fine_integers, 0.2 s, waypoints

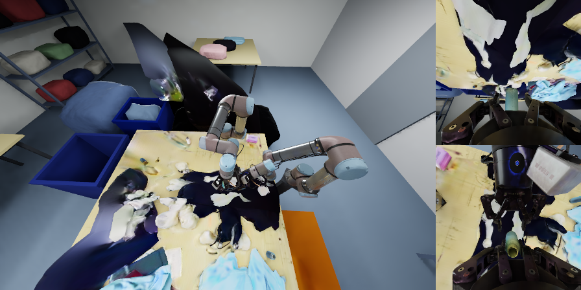R 502 -59 316, 0 0 -100, 63 78 0, 34. L 474 -35 275, 67 -54 -52, 62 78 0, 66. Camera 751 66 1152, -46 -34 -82, -59 80 0
50210,-5887,31617,-10486,-29601,-1,3416,47391,-3521,27478,7066,20180,-4020,6611

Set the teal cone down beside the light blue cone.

50214,-5892,31592,-10468,-29609,-7,0,48290,-4234,27278,7108,20203,-3994,6620
